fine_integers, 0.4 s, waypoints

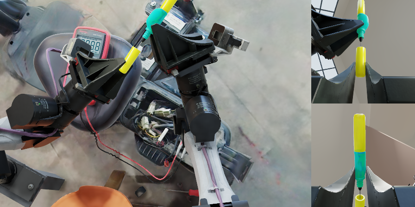R 388 30 458, 41 53 74, 38 65 -67, 16. L 309 59 429, 80 -36 48, -17 63 76, 15. Camera 131 -101 993, 24 13 -96, 46 -89 0
38794,3032,45842,-6879,2774,-5366,1588,30917,5938,42894,7291,8050,5640,1542

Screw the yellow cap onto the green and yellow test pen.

38833,3035,45683,-6904,2808,-5387,0,31550,5809,43183,7309,8043,5636,844
